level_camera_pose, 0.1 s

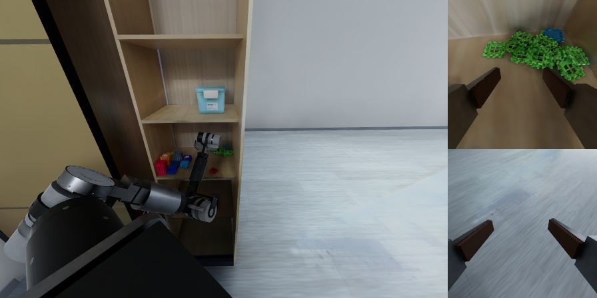R 779 794 118, 49 66 56, 75 0 -66, 74. L -95 523 940, 10 68 73, 99 -1 -13, 55. Base. Head 40 29. Camera 584, 0 48 88, 100 1 0
R695699280549566556575500434074 L476631485510568573599499487055 B500500500 E500500

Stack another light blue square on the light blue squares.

L484631494514567573598500481055
